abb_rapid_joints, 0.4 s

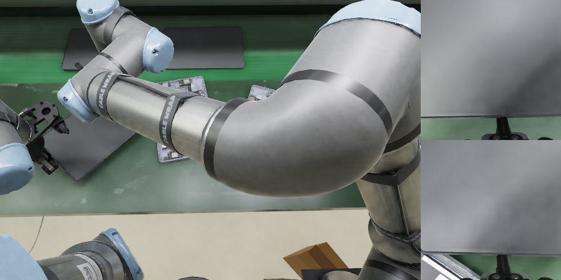R joints -37 -130 -77 -64 90 -83, 540 193 42, 0 -1 -100, 69 72 0, 0. L joints -54 -82 -142 -46 91 79, 338 384 42, 0 0 -100, -69 -72 0, 0. Camera 80 -4 747, 41 -2 -91, -2 -100 1
T_ROB_R: MoveAbsJ [-36.9,-130.2,-76.6,-63.5,89.8,-83.3], vmax, fine, tool0;
T_ROB_R: g_MoveTo 0.0;
T_ROB_L: MoveAbsJ [-54.4,-82.1,-142.4,-45.6,90.5,78.9], vmax, fine, tool0;
T_ROB_L: g_MoveTo 0.0;

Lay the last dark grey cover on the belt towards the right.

T_ROB_R: MoveAbsJ [-39.3,-128.5,-79.0,-62.8,89.9,-83.4], vmax, fine, tool0;
T_ROB_L: MoveAbsJ [-60.3,-84.9,-139.5,-45.7,90.3,75.6], vmax, fine, tool0;
T_ROB_L: g_MoveTo 0.2;
